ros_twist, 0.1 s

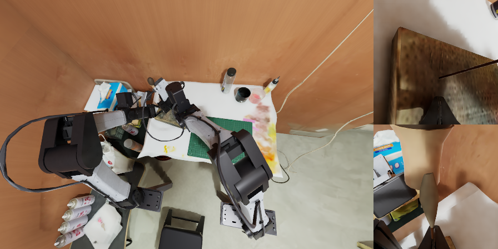R 457 201 122, 53 74 -41, 82 -57 3, 1. L 428 212 35, 53 -66 -53, -23 -71 66, 0. Camera 133 -13 643, 34 12 -93, 15 -99 -7

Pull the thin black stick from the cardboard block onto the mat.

right_twist: {linear: {x: 0.001, y: 0.003, z: 0.052}, angular: {x: 0.00, y: 0.00, z: 0.00}}
right_gripper: {position: 0.000}
left_twist: {linear: {x: 0.000, y: 0.000, z: 0.000}, angular: {x: 0.00, y: -0.03, z: 0.00}}
left_gripper: {position: 0.000}
